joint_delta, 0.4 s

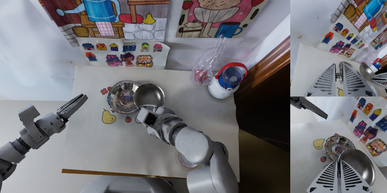R joints -30 -37 -32 -112 -5 -52 45, 582 -53 92, 45 48 -75, 87 -43 25, 6. L joints 51 7 -19 -91 -23 43 -44, 620 185 96, 77 -58 -27, -32 -71 63, 20. Base. Camera 414 -86 769, 31 3 -95, 5 -100 -2

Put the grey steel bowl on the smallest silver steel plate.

R576609418570470459479494 L512509489489494504491501 B500500500
